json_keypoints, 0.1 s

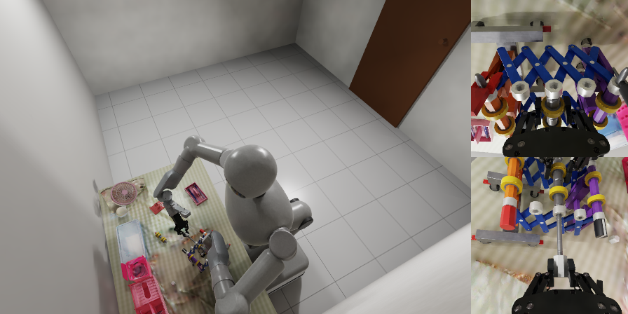R 345 -183 148, -14 74 -65, 86 42 29, 18. L 274 -33 146, 12 -23 -97, 89 45 1, 29. Camera 327 463 1615, -26 -56 -79, -90 43 0
{"right": {"points": [362.4, -272.2, 225.9, 328.9, -190.7, 142.3, 361.3, -174.8, 153.2]}, "left": {"points": [259.2, -5.9, 261.5, 296.1, -22.3, 145.8, 252.1, -44.5, 145.4]}}

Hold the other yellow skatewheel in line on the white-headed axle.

{"right": {"points": [352.1, -254.2, 225.8, 324.1, -170.0, 144.1, 345.9, -159.4, 151.4]}, "left": {"points": [259.3, -5.6, 261.4, 283.2, -28.8, 145.6, 265.4, -37.8, 145.5]}}
